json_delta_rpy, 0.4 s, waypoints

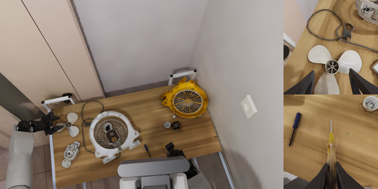R 320 -130 49, 55 31 -78, 49 -87 0, 14. L 536 477 97, 30 -68 -67, -92 -40 -1, 56. Camera 60 27 1429, 42 -2 -91, -8 -100 -1

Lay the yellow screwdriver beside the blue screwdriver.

{"right": {"position": {"x": 9.5, "y": 62.2, "z": -20.0}, "rotation": {"roll": 0.3, "pitch": -0.2, "yaw": 2.9}, "grip": 0.00}}
